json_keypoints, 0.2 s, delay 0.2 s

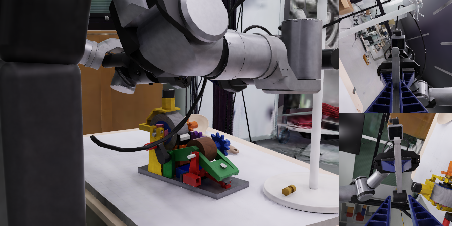R 301 -16 266, 0 99 -10, 33 -9 -94, 28. L 331 34 271, 26 -95 17, -34 7 94, 10. Camera -261 -909 385, 47 86 -21, 88 -48 0
{"right": {"points": [300.8, -135.9, 277.9, 292.6, -14.2, 288.6, 308.5, -18.7, 243.1]}, "left": {"points": [300.0, 147.9, 250.5, 326.0, 34.8, 284.8, 336.3, 32.7, 256.8]}}

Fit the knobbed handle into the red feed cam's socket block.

{"right": {"points": [300.9, -136.2, 278.1, 292.8, -14.5, 288.6, 308.6, -19.0, 243.4]}, "left": {"points": [306.0, 143.7, 248.7, 333.9, 30.8, 279.9, 340.6, 29.1, 261.1]}}
